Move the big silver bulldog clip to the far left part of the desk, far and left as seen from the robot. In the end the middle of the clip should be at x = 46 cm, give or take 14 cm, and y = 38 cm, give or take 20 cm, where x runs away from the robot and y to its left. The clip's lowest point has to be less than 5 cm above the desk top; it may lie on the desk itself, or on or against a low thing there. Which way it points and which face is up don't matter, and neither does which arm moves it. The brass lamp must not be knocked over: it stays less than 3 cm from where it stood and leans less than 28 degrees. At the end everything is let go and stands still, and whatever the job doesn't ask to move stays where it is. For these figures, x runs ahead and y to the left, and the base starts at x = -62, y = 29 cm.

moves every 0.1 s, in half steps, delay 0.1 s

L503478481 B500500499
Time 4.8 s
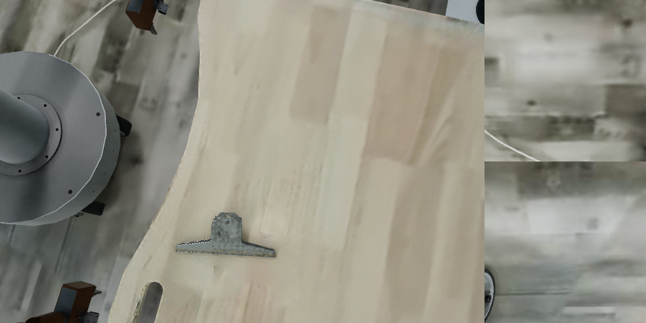C579 R396789203513599499475502403084e314674217 L433790421511599499473502404084e361664441

R499502490 L507456465499502496500
R499502490 L509436443
R500500492 L508422433499502496500e481484499
R498500492 L509420429496502495500e488486508
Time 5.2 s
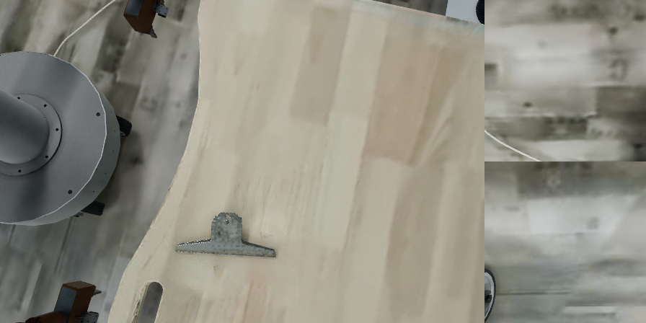C579 R396789204513599499475502403084e314674217 L435779411513599498472502404084e358663438

R498502494 L508420433
R499502496 L510418433499502496500
L509418427498502494500e499498498
L511420428496502495500e513504509
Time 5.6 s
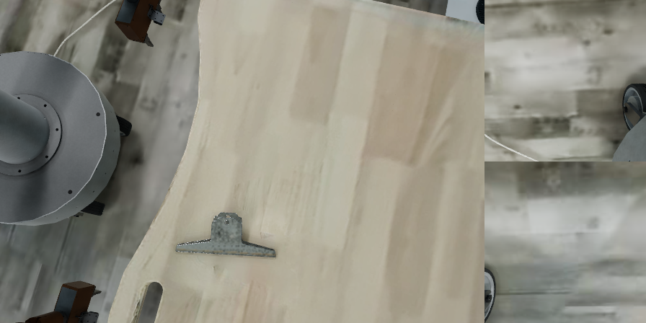C579 R396789204513599499475502403084e314674217 L437762395516599497470501404084e355662435

L513420434499504496500
L512418430499502496500
L511418426496502495500e523520485
L511420428496502495500e536528494
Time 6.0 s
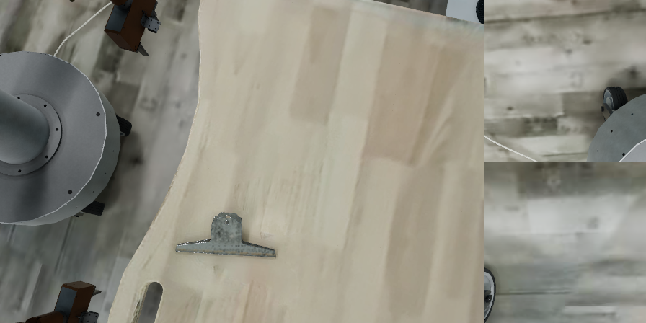C579 R396789204513599499475502403084e314674217 L438745379518598495469501405084e357663431

L514420430499504496500
L515418427497504497500
L515418425496502495500e543534455
L516416429496502495500e560540456
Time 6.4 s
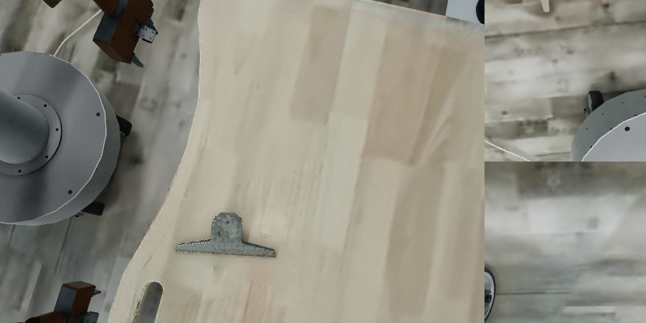C579 R396789203513599499475502403084e314674217 L440727363520598494466501406084e363669423

L521414432496506495500
L521414432496506495500
L521412432496506495500e572532422
L522410436496508495500e592534420
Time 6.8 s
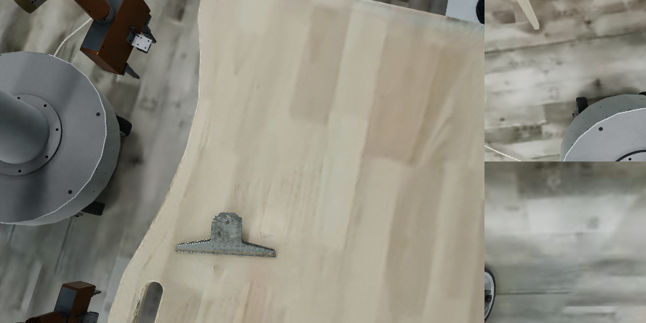C579 R396789203513599499475502403084e314674217 L443709349523597492463501407084e375676408

L527410439496510495500
L527408439496510495500
L527406439495512495500e595504395
L527404441495512495500e615498399
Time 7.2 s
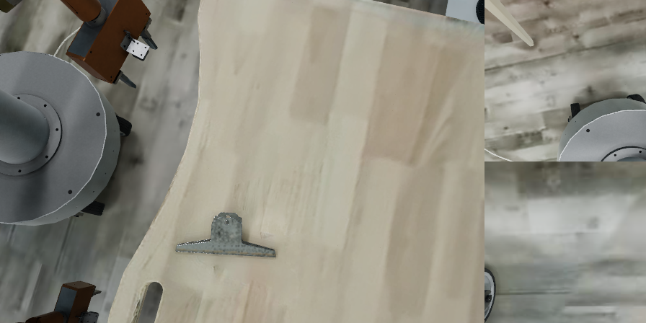C579 R396789203513599499475502403084e314674217 L448689336525596489456501410084e393680388

L533404445496512495500
L531404446495514495500
L533402447495516495500
L529414455496514495500
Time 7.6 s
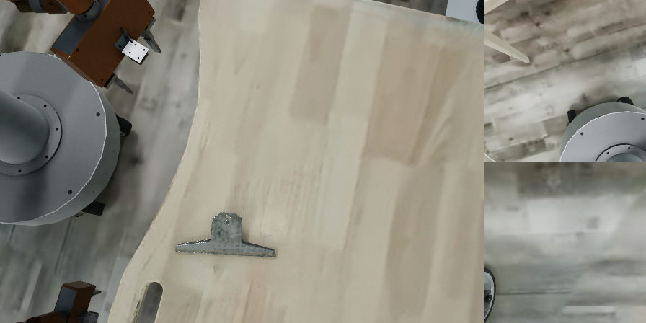C579 R396789203513599499475502403084e314674217 L454669324527595484447501415084e418676367

L524426460496510495500
L514460477497506497500
L506488492
hold
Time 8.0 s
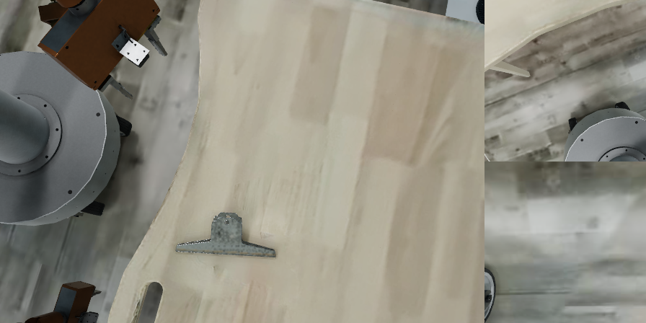C579 R395789203513599499474502403084e314674217 L458656317529594481442501418084e436668355

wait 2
L504500491500504500500e502500499
L515502465501516496500e516496498
L527504434504532491500e532492497
L539508408507542490500e550484494
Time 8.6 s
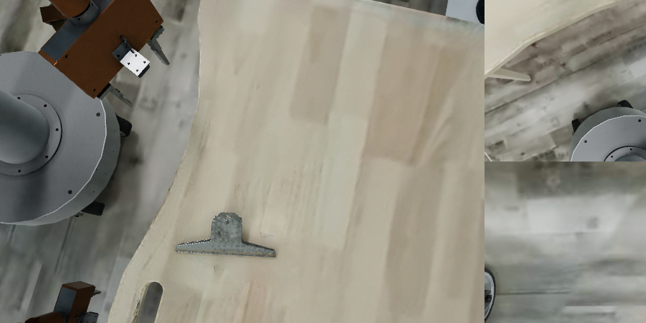C579 R395789203513599499474502403084e314674217 L460657312529593479434504425084e438668355

L545514388507550490500e562478493
L551522378506556492500e571472495
L553530377507558496500e578466495
L554534381504554501500e579460494
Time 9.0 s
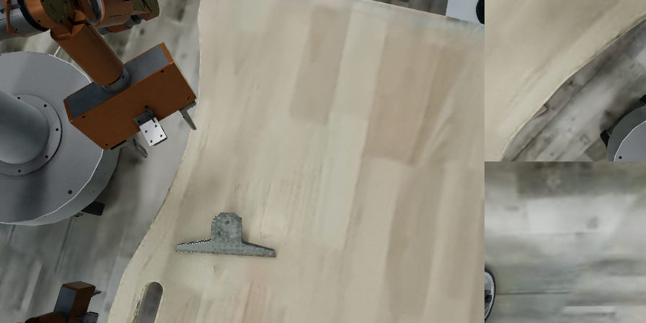C579 R395789203513599499474502403084e314674217 L470661287525593474410512457084e452663354

L556532389500548506500e578456495
L557528401496544509500e574454498
L557520414493536510500e566454500
L555512429489526511500e558458500
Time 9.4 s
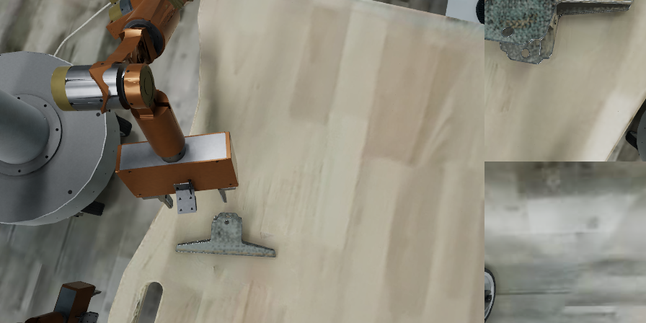C579 R396789203513599499474502403084e314674217 L481669264509594467400507493084e467653353

L551504444488518510500e547464504
L541498461490512507500e534472501
L525498477493506504500e519484501
L510500491e508494500
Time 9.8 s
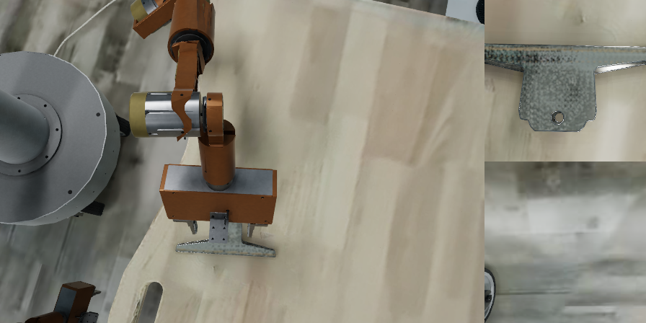C579 R395789203513599499474502403084e314674217 L491670253498591459400500506084e476647353

hold
hold
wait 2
L499520504e496510507
L502556514500498500500e488532524
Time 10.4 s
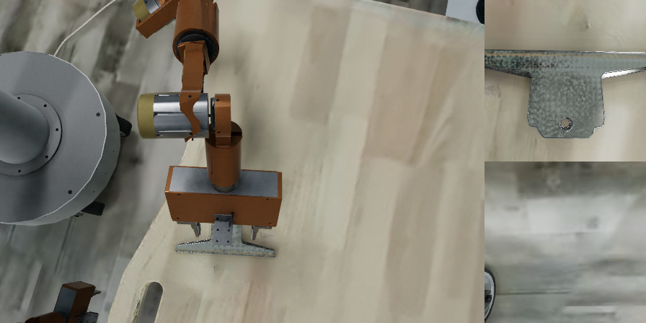C579 R395789203513599499474502403084e314674217 L492670252498591458400500506084e477647354

L500564516e485536527
L499534511e491518513
L499508502
hold
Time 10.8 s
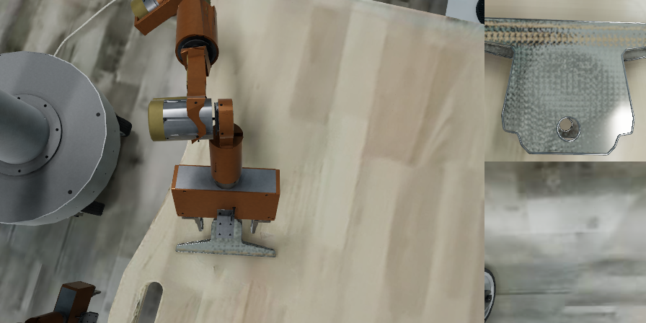C579 R395789203513599499474502403084e314674217 L492680255498591459400499505084e475652358

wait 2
L502508499500504500500
L501516498500508500500
L499510498500504500460
L500502500500500500460e509494504
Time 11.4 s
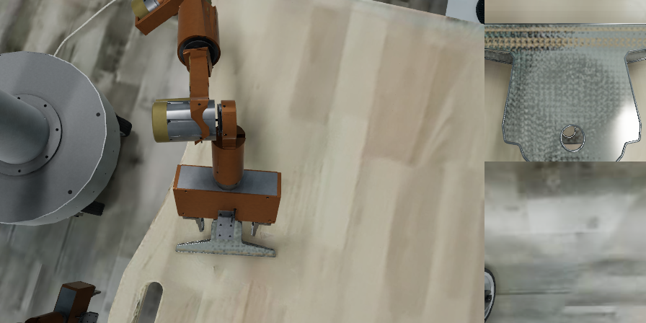C579 R395789203513599499474502403084e314674217 L492681254497591458400500508073e475652358

L500500500500500500460e509494504
L502500501502500499460
L500500500500500500460
L500500500500500500460
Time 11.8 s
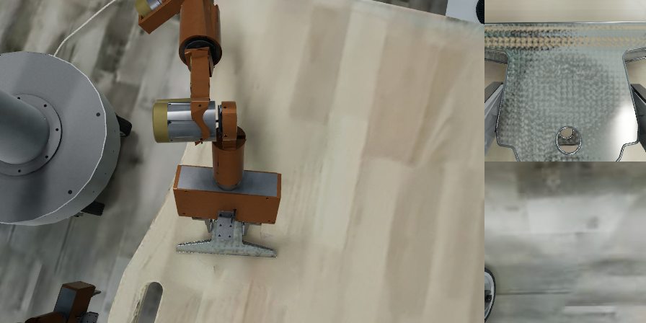C579 R395789203513599499474502403084e314674217 L492681254497591458400500509053e477651358

L500482500
L500460500
L514438504
L522420506e546450495
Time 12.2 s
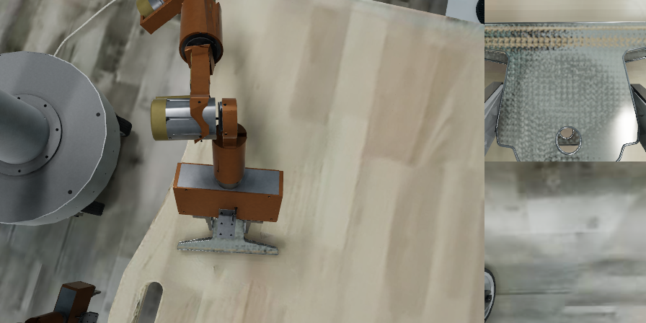C579 R395789203513599499474502403084e314674217 L493676255497592460400500508053e479648358

L536426509e552448502
L547440512
L527468507
L507490502
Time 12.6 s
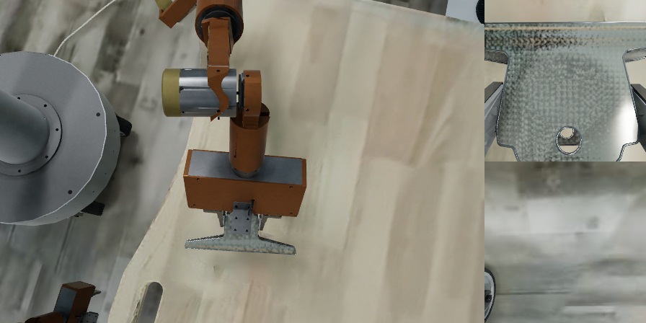C579 R395789203513599499474502403084e314674217 L499661256497591459400501508053e486639357

hold
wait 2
L521506500501492502490e505498503
L576520506502476501490e518488512
L644534518505454503490e535476519
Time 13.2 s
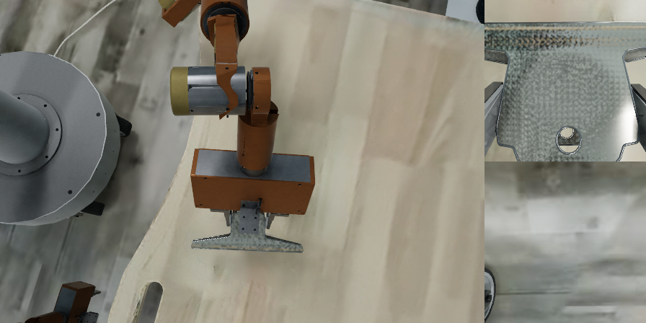C579 R395789203513599499474502403084e314674217 L503663257498591459400500504053e488638358

L703540541503436503490e545464529
L740542572502426499490e552458537
L756538605501422498490e553452539
L746526628501424496490e548450536
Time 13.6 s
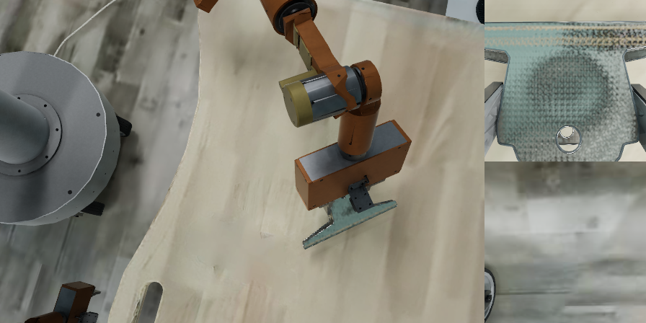C579 R395789203513599499474502403084e314674217 L549672268516592464411498455053e497631364

L713516635499432496490e541454534
L660508619498448494490e531464529
L594502577499470496490e518480518
L534500532500490500490e506492507
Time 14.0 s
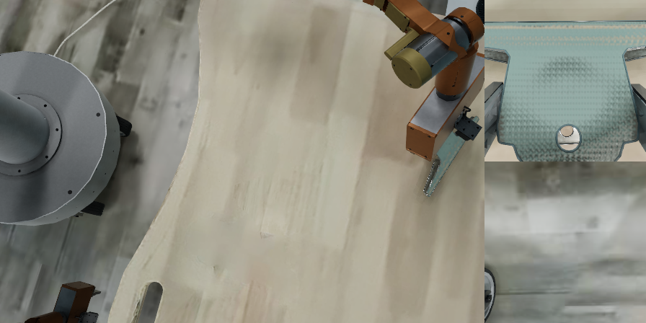C579 R396789203513599499474502403084e314674217 L590676296533591476440501420053e505623370

L505498505
hold
hold
hold
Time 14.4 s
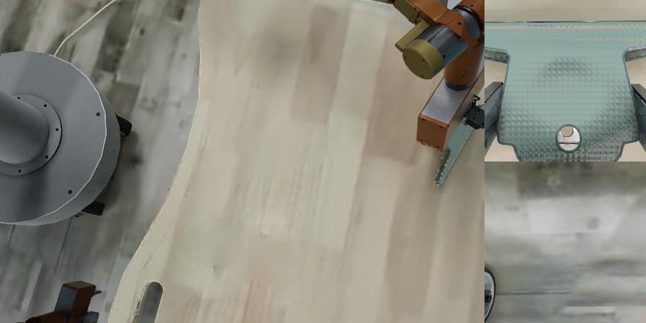C579 R396789204513599499475502403084e315674217 L592675298534591477443501418053e506621371

hold
L499512498
L499524498
L499526498499500498490
L499520498
L500514500
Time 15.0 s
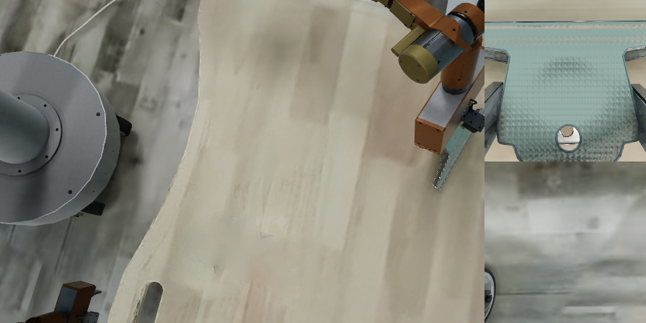C579 R396789204513599499475502403084e315674217 L592679297535591476442501418053e505623371

L500506500500498500532
L500500500500498500532
L500500500500500500521
hold
